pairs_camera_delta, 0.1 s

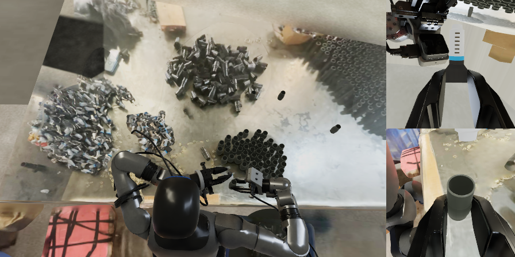R 149 205 909, -90 5 43, 22 -81 55, 21. L 113 149 831, 95 -18 27, -31 -74 60, 21. Camera 990, -1 -42 -91

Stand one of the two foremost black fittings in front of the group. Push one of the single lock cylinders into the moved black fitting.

R: position x=+2 y=-5 z=-2 rotation rx=+0.9 ry=+0.1 rz=+0.2 grip=-11 | L: position x=+7 y=+3 z=-1 rotation rx=+3.8 ry=+1.9 rz=+1.3 grip=-12
